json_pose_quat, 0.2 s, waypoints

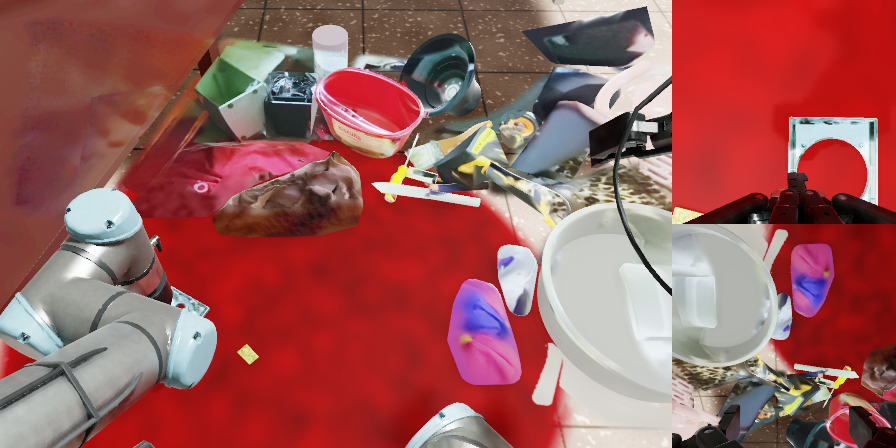R 374 -318 429, 47 0 -89, 1 100 0, 88. L 315 289 60, -5 2 -100, 47 88 0, 0. Camera -4 -1 820, 59 2 -81, 2 -100 0
{"right": {"position": [0.374, -0.318, 0.429], "rotation": [0.240, 0.003, 0.971, 0.001], "gripper": 0.088}, "left": {"position": [0.315, 0.289, 0.060], "rotation": [0.028, -0.242, -0.970, -0.006], "gripper": 0.000}}

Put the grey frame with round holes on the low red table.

{"left": {"position": [0.316, 0.288, 0.034], "rotation": [0.031, -0.242, -0.970, -0.007], "gripper": 0.038}}
